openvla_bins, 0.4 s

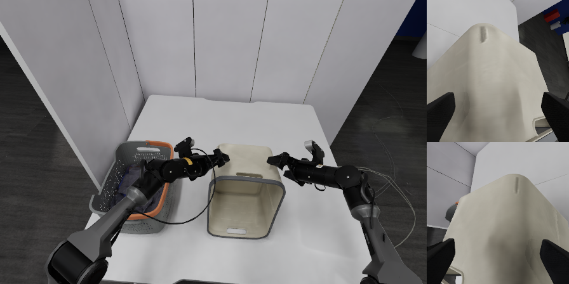R 224 85 748, -59 -6 81, 68 51 53, 99. L 3 74 745, 61 0 79, 72 -43 -55, 99. Camera 938, 3 -70 -71

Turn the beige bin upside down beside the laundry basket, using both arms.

126 114 163 123 121 133 254 133 114 162 123 135 122 255
